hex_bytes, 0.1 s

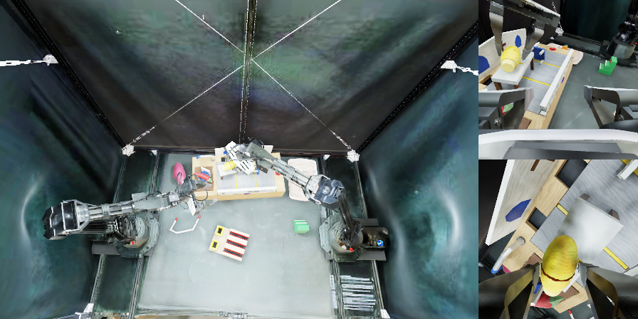R -9 1074 482, -31 94 16, 64 33 -70, 40. L -86 1055 344, 88 35 32, 38 -11 -92, 65. Camera 1249, 2 90 43, 100 -3 0

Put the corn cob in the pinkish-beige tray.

800800800803803808FFF800800800800800800000
